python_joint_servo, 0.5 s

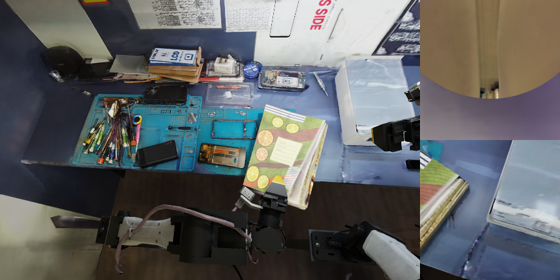R joints -25 66 67 -65 -22 -36, 258 -362 227, 53 17 -83, 29 -96 -1, 93. L joints -89 146 60 87 -77 -88, 166 -117 38, 98 -21 2, -2 -1 100, 43. Camera -4 3 739, 39 11 -91, 7 -99 -9
right.servo_j([-0.442, 1.148, 1.168, -1.139, -0.379, -0.636])
right.gripper.move(0.093)
left.servo_j([-1.562, 2.552, 1.050, 1.514, -1.353, -1.538])
left.gripper.move(0.043)

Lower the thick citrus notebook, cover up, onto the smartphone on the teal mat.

right.gripper.move(0.094)
left.servo_j([-1.560, 2.578, 1.072, 1.471, -1.359, -1.555])
left.gripper.move(0.000)
